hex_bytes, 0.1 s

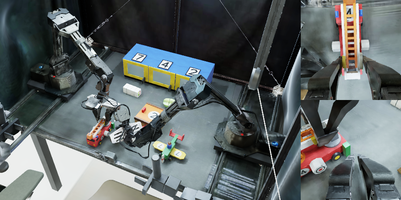R -145 1051 953, -45 42 79, 87 -1 50, 4. L -215 1013 950, -17 93 -32, -90 -1 43, 35. Camera 1076, 0 68 73, 100 0 0

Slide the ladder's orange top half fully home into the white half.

8327A87688528017DEF357FE7FC7FF800800800FFF
